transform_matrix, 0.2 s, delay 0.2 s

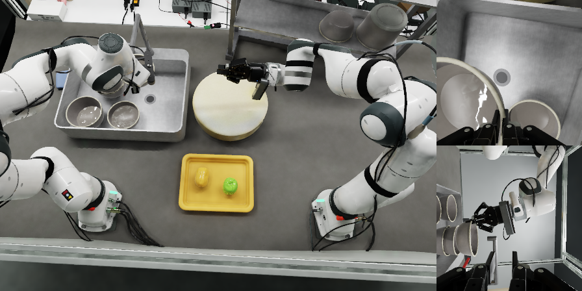R 446 7 365, -5 99 15, 1 -15 99, 26. L 436 357 252, 22 7 -97, -95 -21 -23, 8. Camera -190 7 1220, 35 0 -94, 4 -100 1
right matrix: -0.999 0.013 -0.048 0.446 -0.050 -0.147 0.988 0.007 0.006 0.989 0.148 0.365; gripper: 0.026
left matrix: 0.217 -0.950 0.222 0.436 -0.976 -0.207 0.067 0.357 -0.018 -0.231 -0.973 0.252; gripper: 0.008

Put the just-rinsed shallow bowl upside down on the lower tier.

right matrix: -0.964 0.233 -0.129 0.430 -0.186 -0.241 0.953 0.065 0.191 0.942 0.275 0.376
left matrix: 0.208 -0.957 0.201 0.427 -0.978 -0.204 0.043 0.354 0.000 -0.205 -0.979 0.258; gripper: 0.000
